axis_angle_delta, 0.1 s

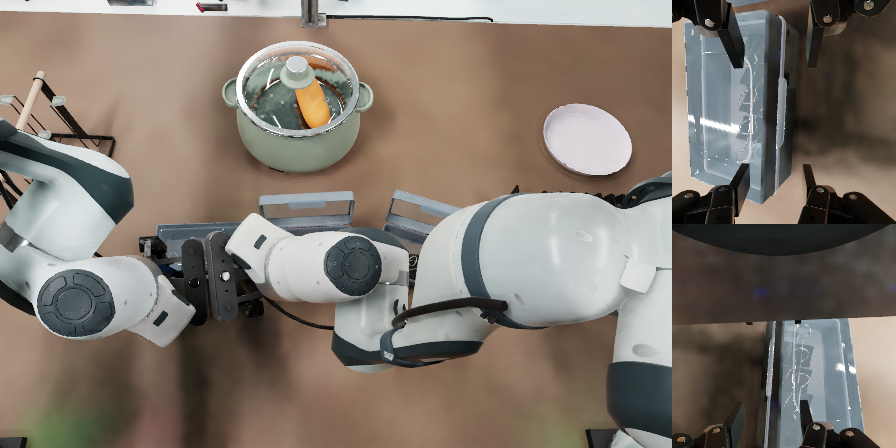R 303 148 62, 29 55 -78, 91 10 41, 49. L 294 250 60, 42 3 -91, -90 -9 -42, 48. Camera -8 2 863, 45 -4 -89, -2 -100 4

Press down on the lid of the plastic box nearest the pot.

right position: 0.0 -0.6 1.5; rotation: -0.93 0.19 -0.32 0.4; gripper: 4.8
left position: 0.0 0.1 2.1; rotation: -0.62 0.78 -0.05 0.9; gripper: 4.8
